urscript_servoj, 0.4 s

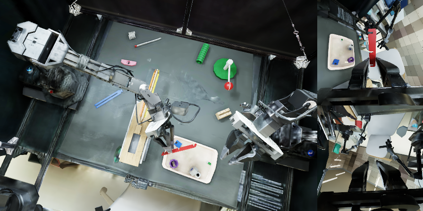R joints 0 -39 25 47 70 97, -156 -213 386, -69 46 -56, -31 -89 -34, 21. L joints -2 14 9 -80 40 41, -162 -70 237, -67 -64 -39, -61 18 77, 20. Camera -204 -40 936, 24 7 -97, 26 -97 0
servoj([0.0025, -0.6768, 0.4386, 0.8217, 1.2223, 1.6979]) # right
rq_move(167) # right
servoj([-0.0263, 0.2359, 0.1550, -1.3963, 0.6933, 0.7181]) # left
rq_move(172) # left

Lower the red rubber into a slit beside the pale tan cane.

servoj([0.0423, -0.6499, 0.4061, 0.7641, 1.2439, 1.6166]) # right
rq_move(170) # right
servoj([-0.0009, 0.2474, 0.1463, -1.4337, 0.7001, 0.7346]) # left
rq_move(255) # left
